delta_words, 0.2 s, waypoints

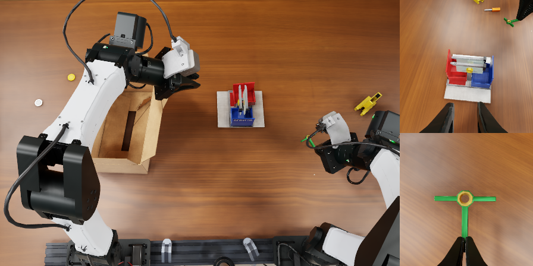R 313 851 223, -34 88 33, 87 15 47, 4. L -12 710 351, 82 57 8, 11 -1 -99, 21. Camera 908, 0 95 30, 100 0 0

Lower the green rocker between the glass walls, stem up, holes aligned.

R left 37 up 31 away 33 tipnear 9 cw 17 tipleft 18 close 4 L right 0 tipaway 0 close 1
